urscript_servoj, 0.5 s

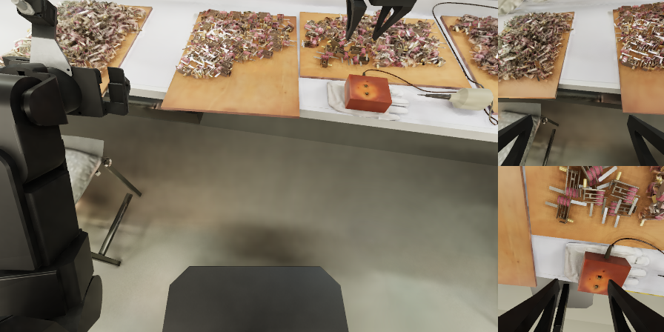R joints -90 31 91 -77 -91 -46 89, 660 -199 119, 0 0 -100, 0 -100 0, 51. L joints 13 -18 5 128 12 1 -84, 530 287 108, 84 8 -54, 0 -99 -13, 100. Torso joints 140. Base. Camera 219 23 366, 50 0 -87, 0 -100 0
servoj([-1.5773, 0.5428, 1.5882, -1.3462, -1.5963, -0.7983, 1.5537]) # right
rq_move(126) # right
servoj([0.2227, -0.3156, 0.0893, 2.2397, 0.2143, 0.0240, -1.4660]) # left
rq_move(1) # left
set_torso([0.140])
set_base([0.000, 0.000, 0.0000])

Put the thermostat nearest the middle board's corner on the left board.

rq_move(127) # right
set_base([0.025, 0.003, 0.0000])
